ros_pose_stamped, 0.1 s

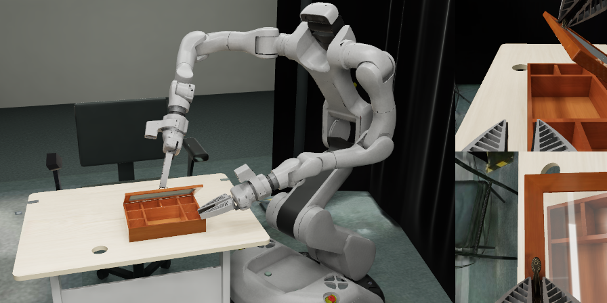R 616 -125 172, 50 36 -79, -35 -75 -56, 6. L 532 -19 77, 86 -39 -33, -41 -91 0, 25. Base. Camera 1452 1184 847, -61 -71 -34, -76 65 0
right_pose: {position: {x: 0.6161, y: -0.1247, z: 0.1719}, orientation: {x: -0.912, y: 0.250, z: -0.206, w: 0.252}}
right_gripper: {position: 0.0062}
left_pose: {position: {x: 0.5320, y: -0.0185, z: 0.0773}, orientation: {x: 0.798, y: -0.172, z: 0.564, w: 0.124}}
left_gripper: {position: 0.0249}
base: {forward: 0.0000, left: 0.0000, turn_left: 0.000}

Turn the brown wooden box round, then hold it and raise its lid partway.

right_pose: {position: {x: 0.6227, y: -0.1108, z: 0.1514}, orientation: {x: -0.933, y: 0.242, z: -0.193, w: 0.184}}
right_gripper: {position: 0.0000}
left_pose: {position: {x: 0.5059, y: -0.0062, z: 0.0813}, orientation: {x: 0.800, y: -0.172, z: 0.562, w: 0.123}}
left_gripper: {position: 0.0265}
